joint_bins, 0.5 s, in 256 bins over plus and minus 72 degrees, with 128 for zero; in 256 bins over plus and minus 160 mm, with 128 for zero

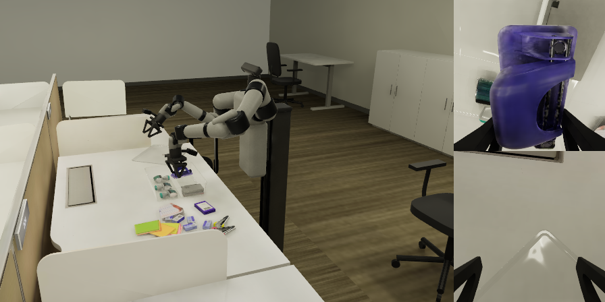R joints 11 44 42 -133 30 75 -35, 503 -406 167, 72 13 -68, 17 -99 -1, 89. L joints -62 42 -71 -106 -27 -17 -76, 436 54 97, -1 0 -100, -29 96 1, 50. Torso joints 669. Base. Camera 773 1769 845, -30 -89 -34, -95 32 0

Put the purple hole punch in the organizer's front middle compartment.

128 128 128 128 128 128 128 252 128 115 123 123 122 120 126 23 128 128 128 128
